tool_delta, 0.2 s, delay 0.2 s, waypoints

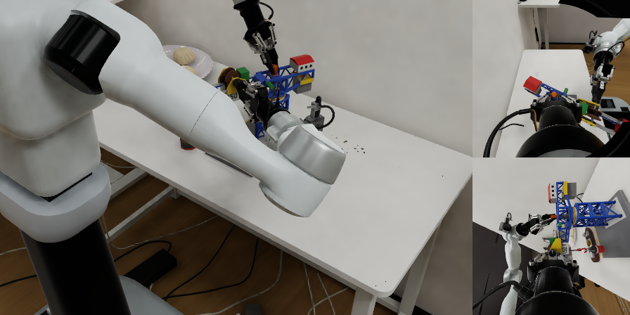R 6 673 1161, -46 -1 89, -7 100 -3, 22. L 97 682 1259, 39 87 -31, -62 0 -78, 18. Camera 919, 0 61 79, 100 0 0

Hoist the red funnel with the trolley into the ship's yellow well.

R478502523501507501498 L501500500501500499497
